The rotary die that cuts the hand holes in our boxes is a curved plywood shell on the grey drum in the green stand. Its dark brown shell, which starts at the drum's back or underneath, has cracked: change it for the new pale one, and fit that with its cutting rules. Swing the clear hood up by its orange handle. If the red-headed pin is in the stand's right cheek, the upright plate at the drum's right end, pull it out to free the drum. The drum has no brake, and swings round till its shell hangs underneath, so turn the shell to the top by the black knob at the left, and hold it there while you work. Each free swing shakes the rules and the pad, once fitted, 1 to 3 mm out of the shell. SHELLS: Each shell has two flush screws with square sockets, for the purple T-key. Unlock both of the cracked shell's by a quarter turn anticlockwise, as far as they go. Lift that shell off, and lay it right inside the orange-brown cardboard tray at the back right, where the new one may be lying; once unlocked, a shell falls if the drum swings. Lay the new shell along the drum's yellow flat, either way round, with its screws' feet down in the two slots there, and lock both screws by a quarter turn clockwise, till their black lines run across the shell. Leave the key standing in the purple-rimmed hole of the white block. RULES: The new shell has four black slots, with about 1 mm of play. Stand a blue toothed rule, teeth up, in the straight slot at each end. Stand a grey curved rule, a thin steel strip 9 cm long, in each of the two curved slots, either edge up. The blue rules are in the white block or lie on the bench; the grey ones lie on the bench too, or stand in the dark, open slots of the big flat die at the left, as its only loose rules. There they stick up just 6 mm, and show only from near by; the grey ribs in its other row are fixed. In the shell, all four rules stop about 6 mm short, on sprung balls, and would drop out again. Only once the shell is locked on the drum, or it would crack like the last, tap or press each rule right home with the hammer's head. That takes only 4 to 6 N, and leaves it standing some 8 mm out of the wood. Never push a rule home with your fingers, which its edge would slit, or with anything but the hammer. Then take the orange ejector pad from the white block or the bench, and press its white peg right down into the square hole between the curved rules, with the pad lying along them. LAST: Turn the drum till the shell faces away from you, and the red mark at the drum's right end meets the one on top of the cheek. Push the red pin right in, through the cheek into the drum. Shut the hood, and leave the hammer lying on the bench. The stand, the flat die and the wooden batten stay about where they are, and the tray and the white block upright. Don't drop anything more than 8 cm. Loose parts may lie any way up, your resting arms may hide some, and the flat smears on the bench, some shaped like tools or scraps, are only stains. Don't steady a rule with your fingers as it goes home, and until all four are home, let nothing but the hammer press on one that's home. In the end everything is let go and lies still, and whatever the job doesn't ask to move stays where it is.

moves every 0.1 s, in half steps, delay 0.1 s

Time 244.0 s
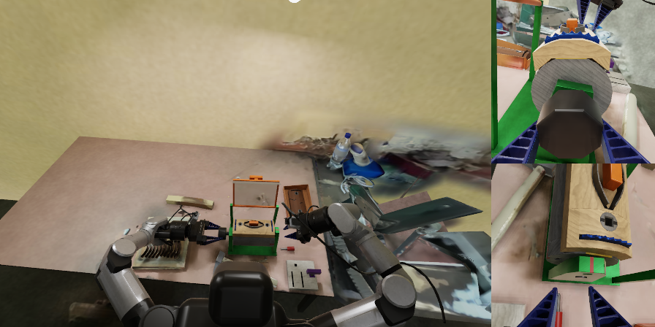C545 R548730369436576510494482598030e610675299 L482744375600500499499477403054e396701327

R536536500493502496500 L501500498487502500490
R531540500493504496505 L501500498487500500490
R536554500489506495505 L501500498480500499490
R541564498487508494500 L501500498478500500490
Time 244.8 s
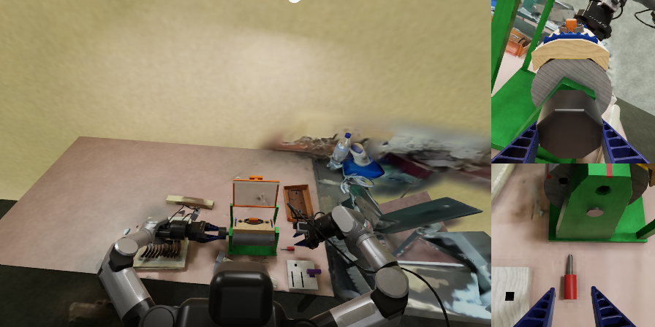C545 R561747369441580504498494600035e610678302 L482744375600500498499453412054e397701328

R511530501496502498500 L501500498491500500490
R509524500496502500500 L501500498494500499490
R506520501496502500500 L501500498496502500490
R504518500 L501500498496502500490
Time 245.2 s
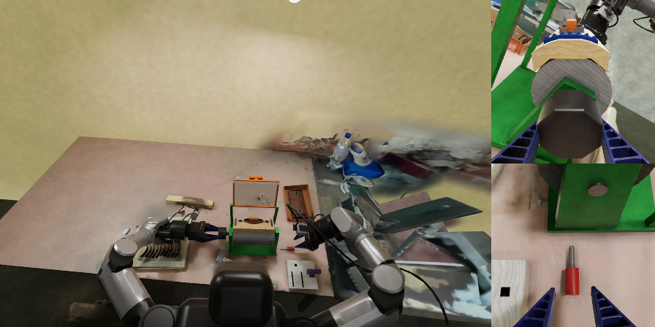C545 R563752370441581503499496600035e609679303 L482744375600500499499449414054e396702328

R504514500498502499500 L501500498496502500490
R505514498e496494504
R504514500496500498500e495494506 L501500498497500501490
R504512500 L501500498496500500490
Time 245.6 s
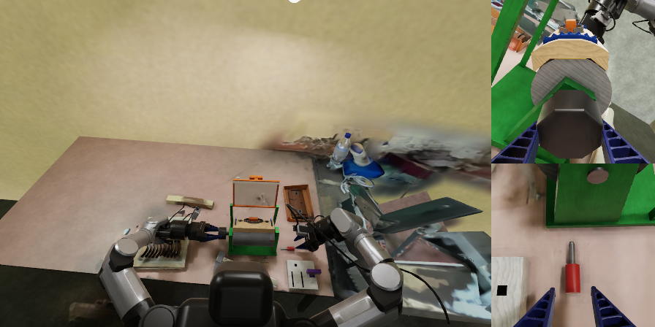C545 R564755370442581502501498600035e609679304 L482744375600500498499446416054e397702328

R502508501
R503506499 L501500498484502501490
L501500498469502500490
L501500498464502500490e502506501
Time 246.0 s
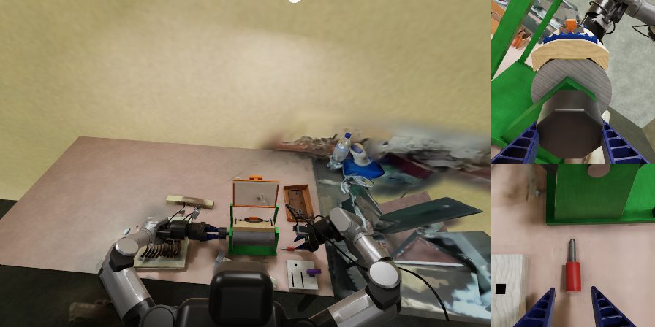C545 R564756370442581501500499600035e608680305 L482744375600500498499438422054e397702328

L501500498466500501490e500506500
L501500498466500501490
L502500496464500500490
L502500496464502500490
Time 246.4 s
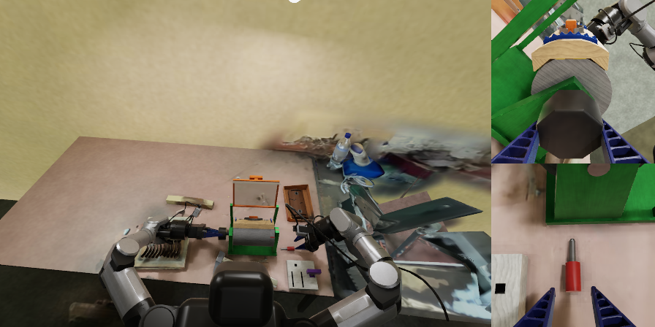C545 R564757370442582501500499600035e608680305 L482744375600500499499419441054e397702329

L502500496464502500490
L502500496466502501490
L502500496466502501490
L502500496466502501490
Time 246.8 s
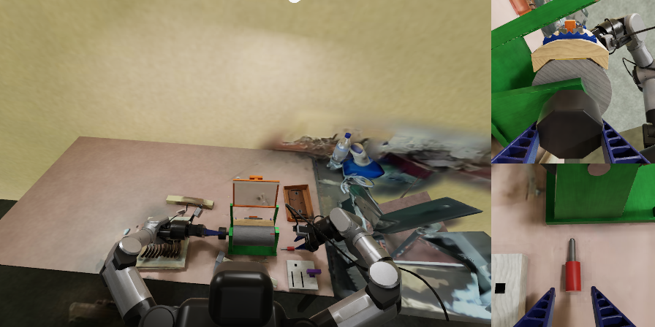C545 R564757370442582501500499600035e608680305 L482744375600500499500406465054e399702330

L502500496466502501490
L502498496464502500490
L502498496464502500490e500510500
L502498496480502499490e496512498
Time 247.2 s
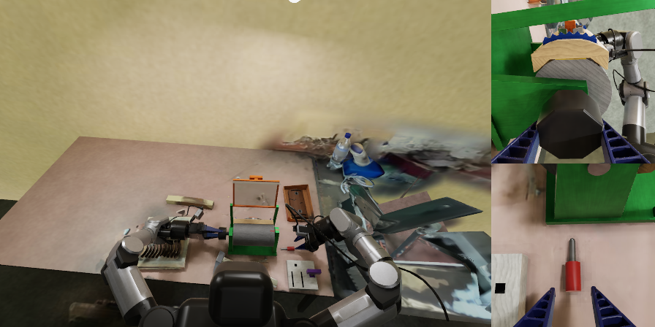C545 R564757370442582501500499600035e608680305 L482744375600500499500400491054e399702330

hold
hold
hold
hold
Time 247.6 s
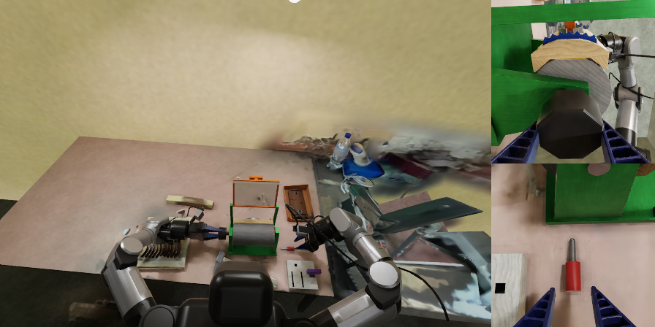C545 R564757370442582501500499600035e608680306 L482744375600500499500400496054e399703330

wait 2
R494520499499502502500
R489540499
R487544496498500504500
R488536496
R490532497
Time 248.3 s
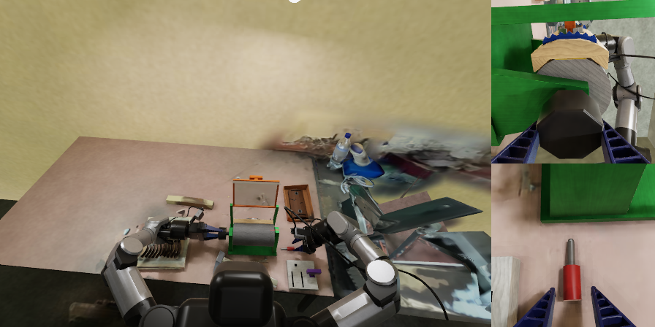C545 R562764370441581501501499600035e608682307 L482744375600500499500400496054e399703330

R490528497
R493516496
R496504498
R498498499499500502470
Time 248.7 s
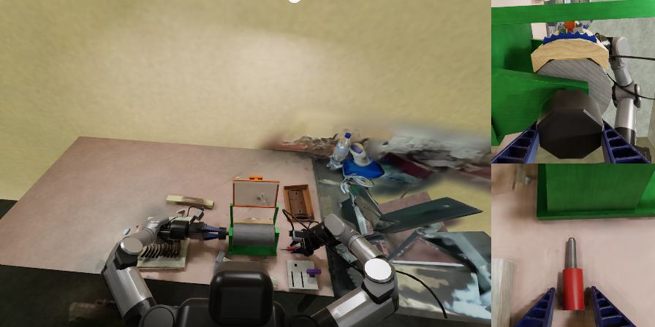C545 R561768370441581501501499600035e608683308 L482744375600500499500400496054e399703330

R498498499499500502470
R500500500500500500482
R498500499500500500489
R498500499500500500489
